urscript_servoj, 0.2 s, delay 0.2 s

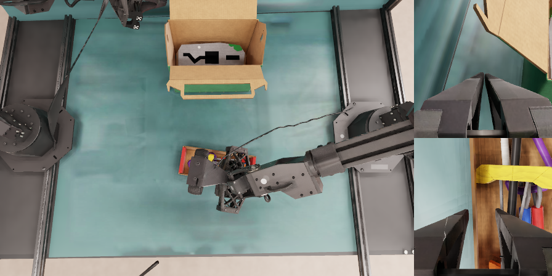R joints 19 19 17 -10 40 36, -118 -43 33, 5 26 -96, 99 -17 1, 23. L joints 57 3 33 -91 38 115, 309 115 164, 19 -87 -46, -98 -22 1, 0. Camera -137 12 681, 19 -2 -98, 0 -100 2
servoj([0.3330, 0.3353, 0.3047, -0.1821, 0.7050, 0.6254]) # right
rq_move(171) # right
servoj([0.9865, 0.0486, 0.5735, -1.5881, 0.6667, 2.0064]) # left
rq_move(255) # left

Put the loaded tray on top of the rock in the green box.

servoj([0.3316, 0.3568, 0.3146, -0.1859, 0.6853, 0.6306]) # right
rq_move(175) # right
